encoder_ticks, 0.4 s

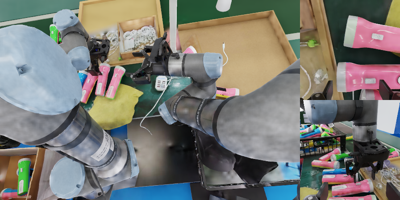R joints -40 -126 -112 39 127 -12, 418 245 211, 1 97 -26, 100 -1 0, 88. L joints -57 -99 -125 -43 88 114, 468 441 61, 6 1 -100, -98 -16 -6, 73. Camera 77 -1 776, 35 21 -91, 26 -96 -12
1594,617,769,2493,3497,1908,88,1400,919,631,1560,3053,3340,73

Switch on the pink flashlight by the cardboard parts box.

1594,617,769,2493,3497,1908,87,1401,904,622,1584,3053,3339,73
